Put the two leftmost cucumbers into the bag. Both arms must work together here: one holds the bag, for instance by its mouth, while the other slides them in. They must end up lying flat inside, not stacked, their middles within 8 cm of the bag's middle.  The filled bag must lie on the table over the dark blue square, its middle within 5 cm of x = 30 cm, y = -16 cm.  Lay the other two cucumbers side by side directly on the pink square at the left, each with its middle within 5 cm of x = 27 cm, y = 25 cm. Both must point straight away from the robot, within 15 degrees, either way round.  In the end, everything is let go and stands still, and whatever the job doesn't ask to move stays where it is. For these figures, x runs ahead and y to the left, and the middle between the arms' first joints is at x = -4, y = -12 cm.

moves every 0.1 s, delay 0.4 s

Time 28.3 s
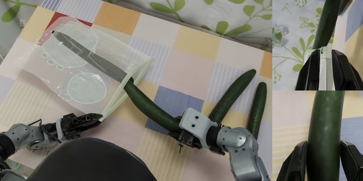C570 R521657284432566532544502590037e559621224 L479655288595492529513598487014e416626252

R458505525491500502490
R464505522493500500490
R467504520496500499490
R475506515498499498490
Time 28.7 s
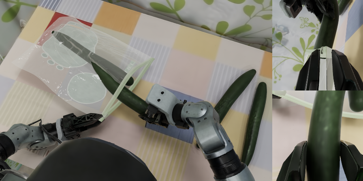C570 R502657296428565526544512589037e549624241 L479655288595491529513598487014e416626252

R480507510498499497490
R488508506499499497490
R491508502499498497490
R493504500500497498517
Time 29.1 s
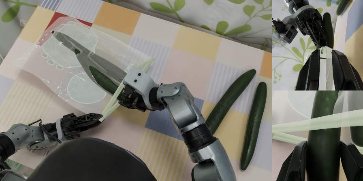C570 R489658304427565522544520587037e538622252 L479655288595492529513598487014e416626252

R496502500501497498517
R502499496501497498514
R505498491501497499500
R512498486503496498500
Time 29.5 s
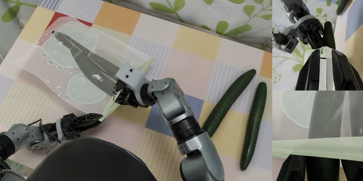C570 R486661307428566521545522586038e533621255 L479655288595492529513598487014e416626252

R519500484505497498500
R524501482508496497500e522514476
R524500481511495498500e522514472
R524499485513495497500
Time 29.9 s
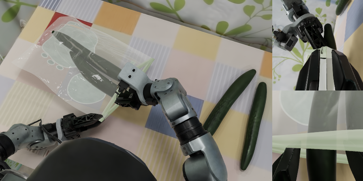C570 R488660307429566522545520587052e535621255 L479655288595492529512598487014e416626252

R522498487514495497500
R509498492509496498500
R501499496504497499500
R496500499
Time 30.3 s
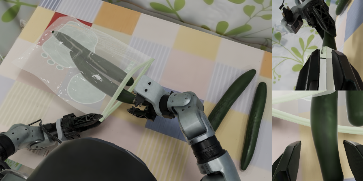C570 R497661301429565526544514589053e543626246 L479655288595492529512598487014e416626252

R497502498
R498503498
R498503498
R499503498
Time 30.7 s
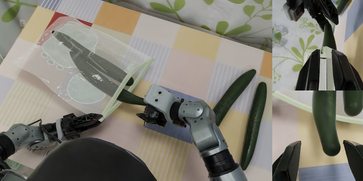C570 R504660298429563531542502591053e548627240 L479655288595492529512598487014e416626252

R499502498
R499502499
hold
hold
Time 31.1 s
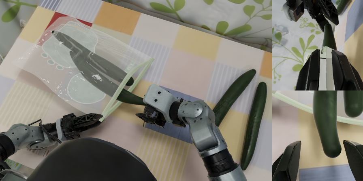C570 R503660298429563531541502591053e548627240 L479655288595492529512598487014e416626252

hold
hold
R497500504500500500494
R495500507500500500494
